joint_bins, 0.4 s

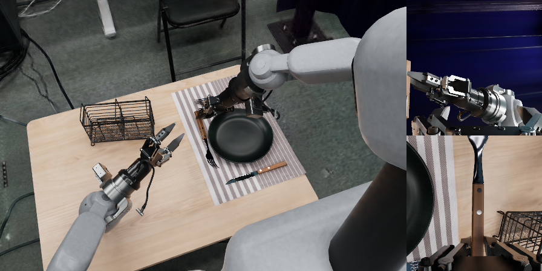R joints 29 56 -88 85 -25 18 -19, 570 4 120, 28 53 -80, 1 84 55, 15. L joints 34 -42 32 -74 -119 33 60, 488 92 213, 38 -87 30, -17 26 95, 87. Camera -46 204 1036, 51 -17 -84, -33 -94 -1

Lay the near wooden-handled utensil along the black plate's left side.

126 184 119 75 149 150 76 0 121 130 140 128 122 123 131 255
